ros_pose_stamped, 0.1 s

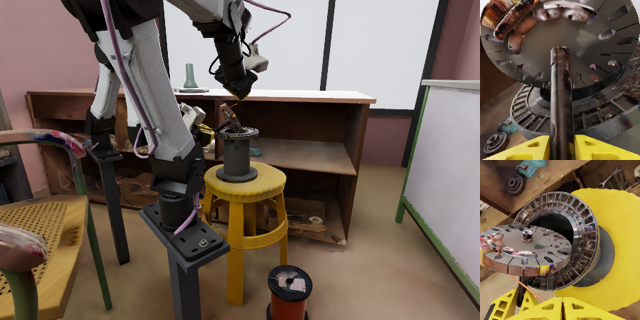R 293 -136 291, 57 43 -70, 18 -89 -41, 0. L 267 -13 165, 100 -8 -1, -8 -92 -37, 14. Camera -163 -687 346, 60 73 -33, 77 -64 0
right_pose: {position: {x: 0.2931, y: -0.1356, z: 0.2909}, orientation: {x: -0.922, y: -0.019, z: -0.311, w: 0.229}}
right_gripper: {position: 0.0004}
left_pose: {position: {x: 0.2672, y: -0.0128, z: 0.1653}, orientation: {x: -0.690, y: 0.164, z: -0.697, w: 0.105}}
left_gripper: {position: 0.0136}

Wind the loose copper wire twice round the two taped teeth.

right_pose: {position: {x: 0.3344, y: -0.1510, z: 0.3071}, orientation: {x: -0.927, y: 0.084, z: -0.306, w: 0.198}}
right_gripper: {position: 0.0000}
left_gripper: {position: 0.0000}
